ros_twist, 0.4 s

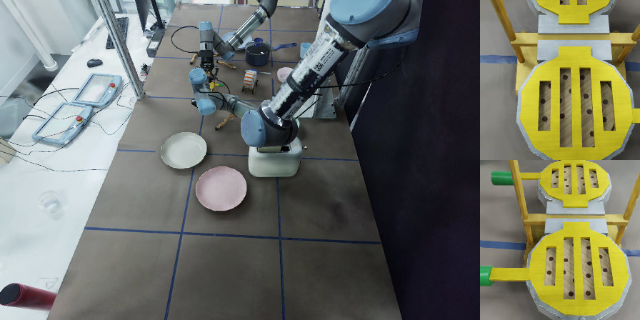R 599 -120 33, -4 61 -79, 100 6 0, 40. L 587 102 32, 1 -34 -94, -100 -5 0, 23. Camera 371 1121 1008, 1 -57 -82, -100 -4 1

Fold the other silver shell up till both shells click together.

right_twist: {linear: {x: -0.001, y: -0.002, z: -0.001}, angular: {x: 0.00, y: 0.00, z: 0.00}}
right_gripper: {position: 0.040}
left_twist: {linear: {x: -0.002, y: 0.003, z: 0.050}, angular: {x: -0.10, y: -0.01, z: 0.00}}
left_gripper: {position: 0.000}
